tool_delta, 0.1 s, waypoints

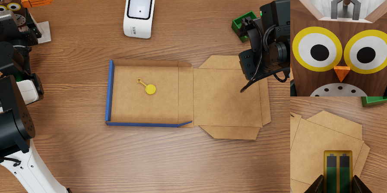R 237 721 328, -4 94 32, 95 -6 30, 30. L -398 750 501, -24 0 97, 97 0 24, 77. Camera 905, -4 95 32, 100 4 0

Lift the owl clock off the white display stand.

R500500500501500499494 L511499486499502500479
